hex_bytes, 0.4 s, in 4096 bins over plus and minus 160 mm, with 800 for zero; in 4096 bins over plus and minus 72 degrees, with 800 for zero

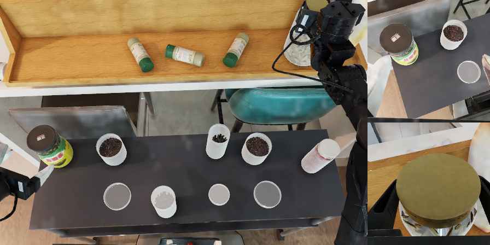R 325 529 564, 24 19 95, 97 1 -24, 86. L -348 638 226, 25 57 78, 95 0 -30, 99. Camera 776, -1 89 45, 100 1 0

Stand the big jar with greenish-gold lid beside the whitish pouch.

8037FC7FD7F18017FC028800800800800800800025
